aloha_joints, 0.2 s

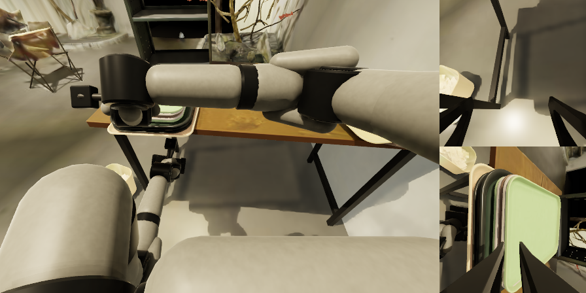R joints -72 -12 -69 -98 21 77 1, 464 273 120, 71 38 -59, 64 1 77, 17. L joints 7 13 0 -97 0 40 1, 584 279 -254, 73 14 -67, 1 -98 -19, 89. Torso joints 360. Base. Camera 63 59 375, 70 0 -71, 0 -100 1
[0.117, 0.233, 0.008, -1.697, 0.006, 0.697, 0.019, 0.99, -1.251, -0.213, -1.200, -1.706, 0.369, 1.347, 0.022, 0.19, 0.360, 0.000, 0.000, 0.000]

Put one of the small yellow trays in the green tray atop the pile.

[0.117, 0.233, 0.008, -1.697, 0.006, 0.697, 0.019, 0.99, -1.259, -0.070, -1.192, -1.881, 0.398, 1.375, 0.029, 0.19, 0.360, 0.000, 0.000, 0.000]
